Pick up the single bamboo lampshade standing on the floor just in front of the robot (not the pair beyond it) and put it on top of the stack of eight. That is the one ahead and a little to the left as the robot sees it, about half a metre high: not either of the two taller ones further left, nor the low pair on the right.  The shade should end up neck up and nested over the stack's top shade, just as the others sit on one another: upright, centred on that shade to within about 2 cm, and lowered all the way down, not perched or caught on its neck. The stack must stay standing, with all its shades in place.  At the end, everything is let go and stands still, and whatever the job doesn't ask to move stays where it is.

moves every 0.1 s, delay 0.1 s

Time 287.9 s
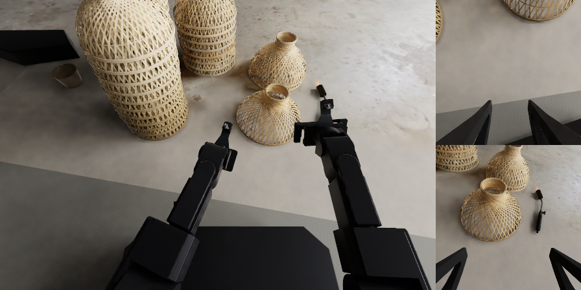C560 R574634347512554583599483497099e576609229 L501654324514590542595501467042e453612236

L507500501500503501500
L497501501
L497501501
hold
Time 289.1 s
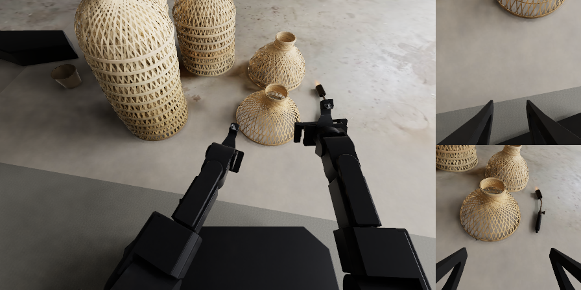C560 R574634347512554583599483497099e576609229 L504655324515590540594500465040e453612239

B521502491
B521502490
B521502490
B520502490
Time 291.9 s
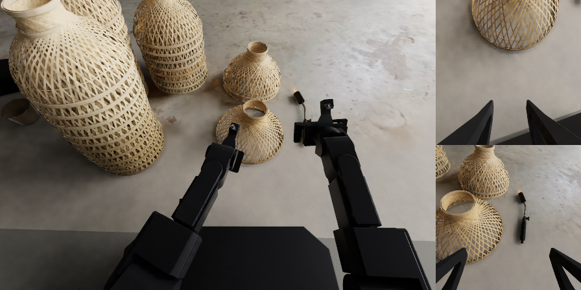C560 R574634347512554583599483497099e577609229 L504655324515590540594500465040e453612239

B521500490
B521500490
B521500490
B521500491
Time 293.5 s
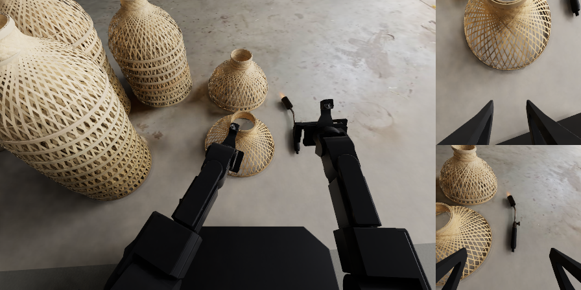C560 R574634347512554583599483497099e577609229 L504655324515590540594500465040e453612239

B520500490
B520500490
B521501490
B521501491
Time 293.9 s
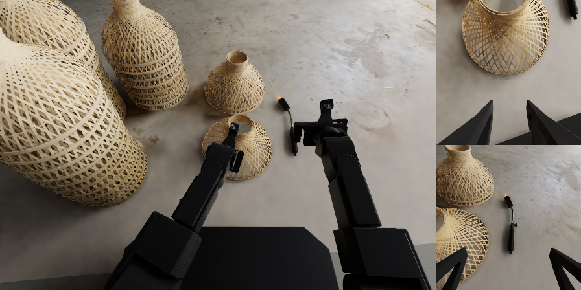C560 R574634347512554583599483497099e576609229 L504655324515590540594500465040e453612239

B521501490
B521501490
B521501490
B521501490
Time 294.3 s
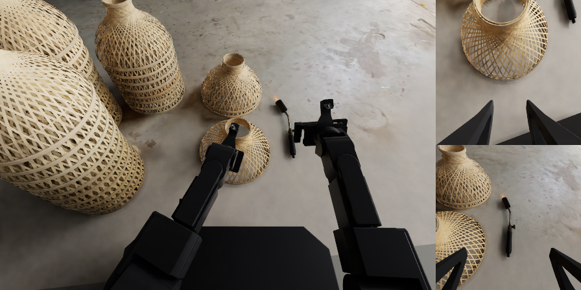C560 R574634347512554583599483497099e576609229 L504655324515590540594500465040e453612239

B521501490
B521501490
B521500490
B520500490
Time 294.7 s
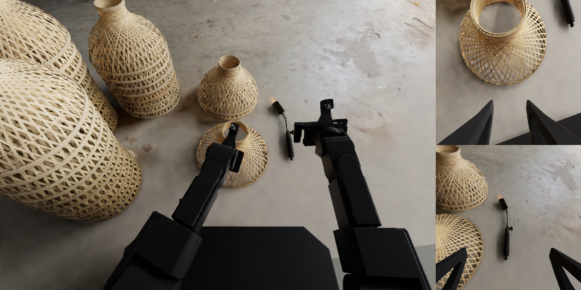C560 R574634347512554583599483497099e577609229 L504655324515590540594500465040e453612239

B520500490
B520501490
B521501490
B521501490
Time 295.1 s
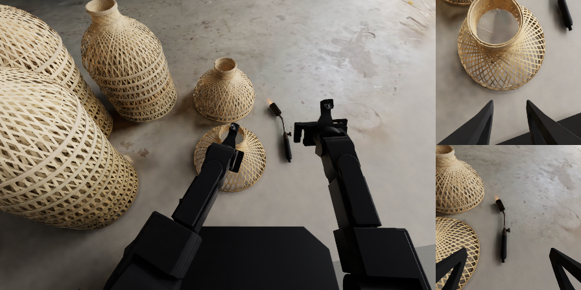C560 R574634347512554583599483497099e577609229 L504655324515590540594500465040e453612239

B521501490
B521501491
B521501491
B521501490
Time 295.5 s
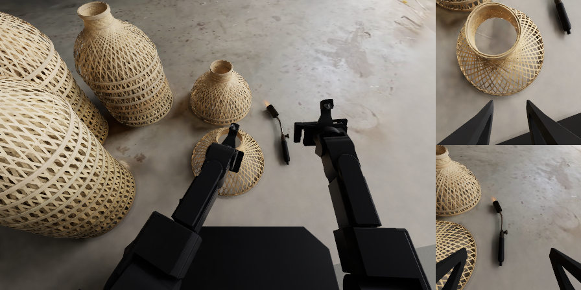C560 R574634347512554583599483497099e577609229 L504655324515590540594500465040e453612239

B521501490
B521501490
B521501490
B521501490
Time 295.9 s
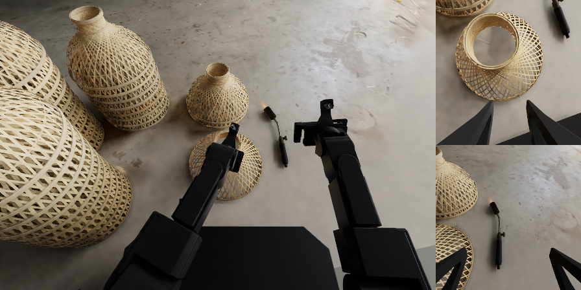C560 R574634347512554583599483497099e577609229 L504655324515590540594500465040e453612239

B520501490
B520500490
B520500490
B521500490
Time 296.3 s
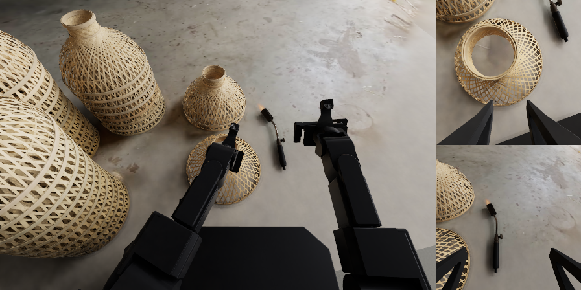C560 R574634347512554583599483497099e576609229 L504655324515590540594500465040e453612239

B521501490
B521501490
B521501490
B521501490
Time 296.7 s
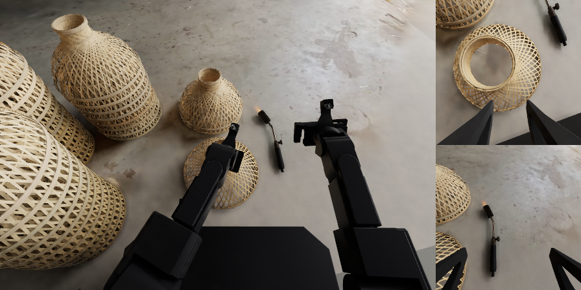C560 R574634347512554583599483497099e576609229 L504655324515590540594500465040e453612239

B516501493
B511500496
B506500498
hold
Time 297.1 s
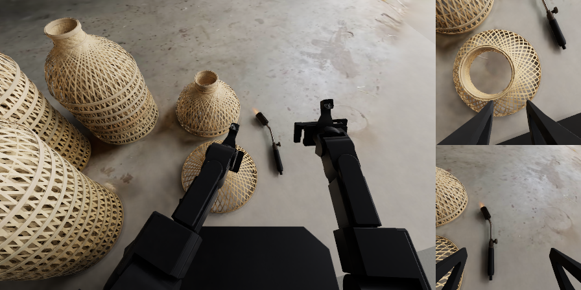C560 R574634347512554583599483497099e576609229 L504655324515590540594500465040e453611239

hold
hold
L504508506497500501500
L508517512495500502500
L510524518492499503500
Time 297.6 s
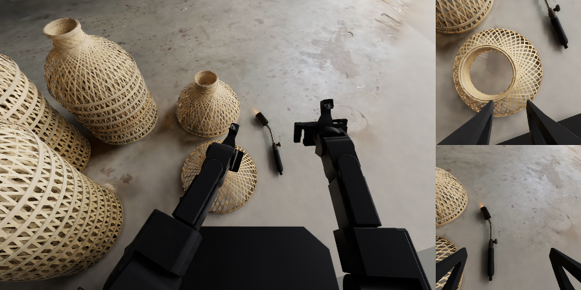C560 R574634347512554583599483497099e576609229 L504657325513591538594501465040e454611242

L514527517490499503500e510487542
L509520509493500502500e502490532
L502521505496502504500
L503525500495500502500
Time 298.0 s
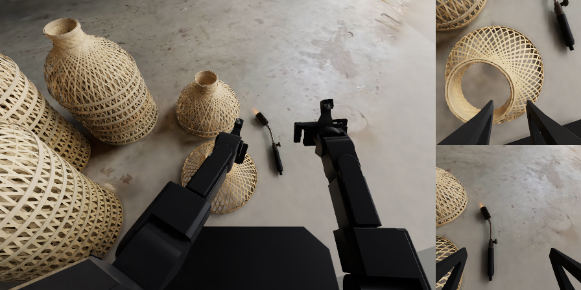C560 R574634347512554583599483497099e576609229 L508664332511595531594500466040e457607255

L501527498493500503500
L505517501496500501500e503492518
L504513501e500493514
L498512499500502503500
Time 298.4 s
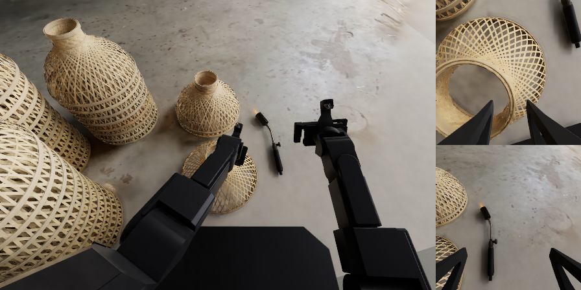C560 R574634347512554583599483497099e576609229 L509672333510596526594499467040e459604261

L498512496
L499509497
L500507499
L500507500e497495509
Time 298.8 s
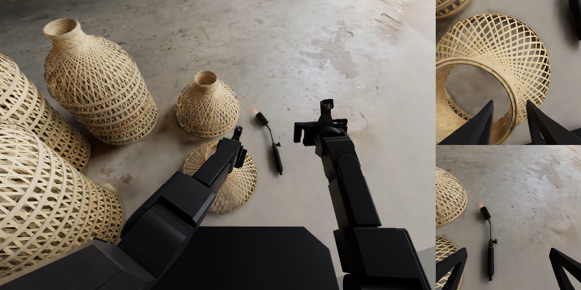C560 R574634347512554583599483497099e576609229 L508676332508596525594501467040e459603263

L500507500e497495510
L498506501501502502500
L494505500
L495503498
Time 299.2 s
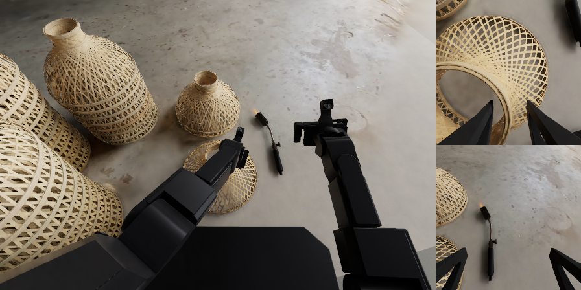C560 R574634347512554583599483497099e576609229 L510678332509596525594500466040e459602265

L496502499
L496502500
L496502499
L496502499
L497501499
hold
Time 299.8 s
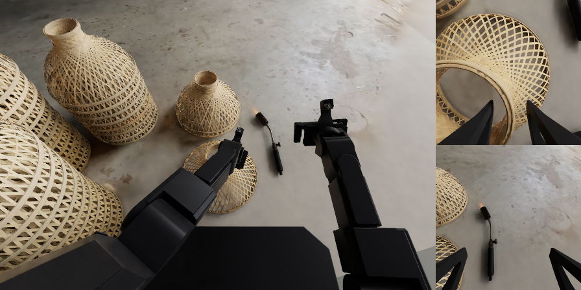C560 R574634347512554583599483497099e576609229 L510678333509596525594500466040e459602265

hold
hold
L500500499499500500494
L500500499499500500494
L500500500500500500488
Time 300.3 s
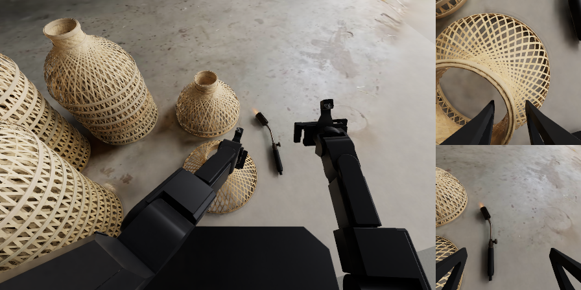C560 R574634347512554583599483497099e576609229 L509678332509596525594500466035e459602265

L500500500500500500488
L499500500500500501488
L500500500500500501488
L500500500500501500490
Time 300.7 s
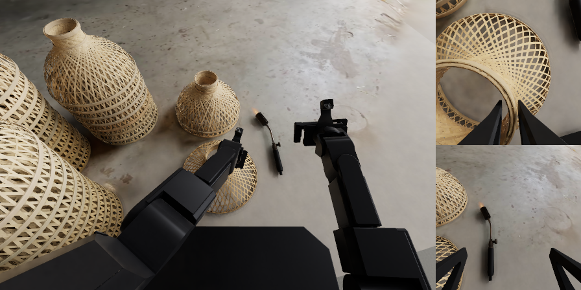C560 R574634347512554583599483497099e576609229 L509678332509596525594500467017e459602265

L500500500500501500492
L499500501500500500492
L499500501500500501493
L499500500500500501494
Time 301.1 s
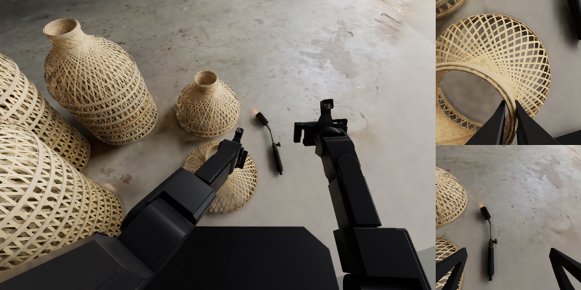C560 R574634347512554583599483497099e576609229 L510678332509596525594500466011e459602265

L499500501500500500495
L499500501500500500495
L499489499500500500504
L500478498
L501462500
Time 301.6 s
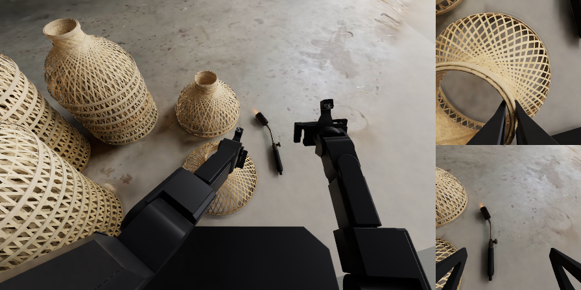C560 R574634347512554583599483497099e576609229 L508677332507597523594501466010e458602265

L508452497503501498500
L512441498504501497500
L512435499504502496500e485500500
L510433502505502496500e484497506
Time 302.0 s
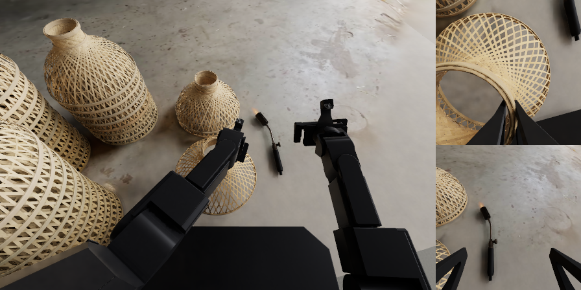C560 R574634347512554583599483497099e576609229 L508660330506598521595501468010e454604262

L507433502505503498500
L509428509506502497500
L511426509506502496500
L508429509506501497500e459443578
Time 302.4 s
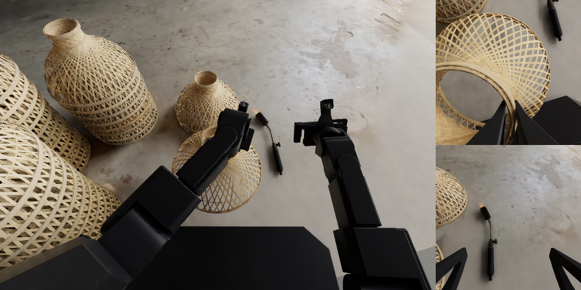C560 R574634347512554583599483497099e577609229 L508638328507598520595500468010e448599268

L505430509506503499500
L493427517511506507500e468403588
L502428511508507502500
L513439496501507498500
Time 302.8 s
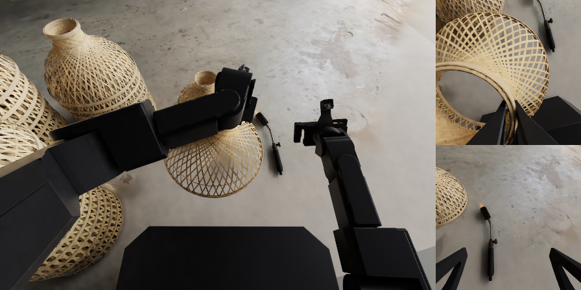C560 R574634347512554583599483497099e577609229 L507612334506597524596502471010e435570298

L510442496502505499500e501432531
L506435504504504500500
L503434505504504500500
L504440500502504499500
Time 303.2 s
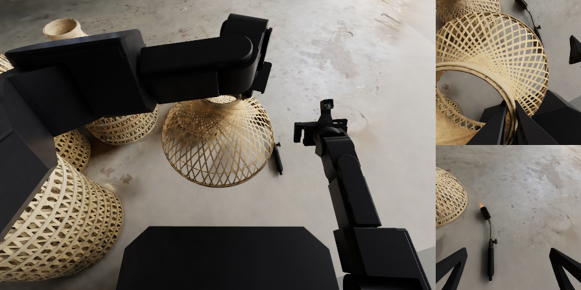C560 R574634347512554583599483497099e577609229 L510589335507597523595500469010e436544310

L504441501502504500500
L503440502502503500500e501436504
L503439503503502500500
L503441502503502500500
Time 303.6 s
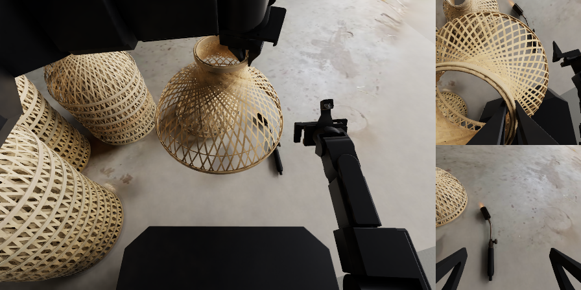C560 R574634347512554583599483497099e577609229 L510565336508597523595500468010e436519313

L504445501
L504451503
L504455504
L503477500
